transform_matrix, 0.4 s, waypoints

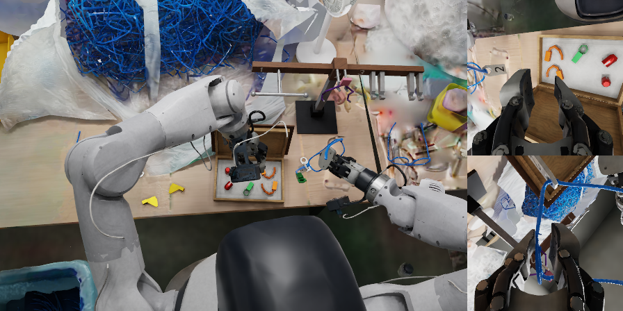R 398 -183 183, 63 71 -30, -36 61 71, 17. L 365 -6 163, -39 -40 -83, -5 91 -42, 25. Camera 45 54 1144, 34 0 -94, 2 -100 0
right matrix: -0.689 -0.355 0.632 0.398 0.339 0.613 0.714 -0.183 -0.641 0.706 -0.302 0.183; gripper: 0.017
left matrix: -0.918 -0.054 -0.393 0.365 0.121 0.906 -0.405 -0.006 0.378 -0.419 -0.825 0.163; gripper: 0.025

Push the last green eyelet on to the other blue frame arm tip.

right matrix: -0.689 -0.355 0.632 0.399 0.342 0.609 0.715 -0.183 -0.639 0.709 -0.298 0.184; gripper: 0.000
left matrix: -0.933 0.318 -0.171 0.357 0.340 0.932 -0.123 0.002 0.120 -0.173 -0.978 0.113; gripper: 0.027
